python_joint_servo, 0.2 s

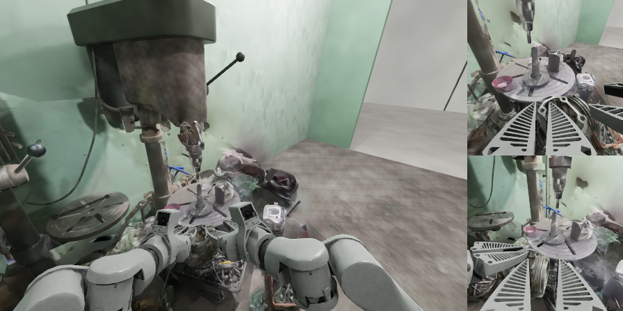R joints -44 -31 -31 -148 66 -62 -47, 466 68 96, 72 50 -48, 56 -83 -1, 52. L joints 70 33 0 -152 -62 59 42, 492 164 59, 84 -15 -52, -17 -99 0, 20. Base. Camera 28 25 546, 91 -1 -42, 0 -100 1
right.servo_j([-0.769, -0.535, -0.544, -2.576, 1.156, -1.090, -0.820])
right.gripper.move(0.052)
left.servo_j([1.224, 0.579, -0.007, -2.647, -1.076, 1.026, 0.739])
left.gripper.move(0.020)
base.move(0.000, 0.000, 0.000)

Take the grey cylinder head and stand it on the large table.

right.servo_j([-0.766, -0.535, -0.545, -2.575, 1.154, -1.092, -0.820])
left.servo_j([1.224, 0.580, -0.007, -2.647, -1.077, 1.021, 0.739])
left.gripper.move(0.000)
